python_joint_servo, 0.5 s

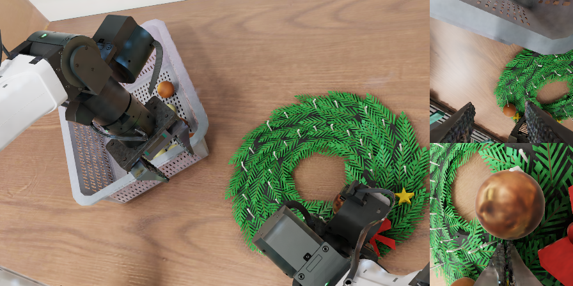R joints 56 84 20 10 21 78, 213 -49 30, 60 24 -76, -32 -80 -51, 0. L joints -12 92 74 -73 9 -67, 261 163 156, -6 -14 -99, 80 -60 4, 46. Camera -2 -201 699, 43 44 -79, 21 -90 -39
right.servo_j([0.980, 1.470, 0.354, 0.170, 0.364, 1.370])
right.gripper.move(0.000)
left.servo_j([-0.215, 1.602, 1.293, -1.277, 0.159, -1.164])
left.gripper.move(0.046)

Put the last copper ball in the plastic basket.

right.servo_j([0.980, 1.488, 0.338, 0.156, 0.351, 1.367])
left.servo_j([-0.473, 1.610, 1.168, -1.136, 0.236, -1.629])
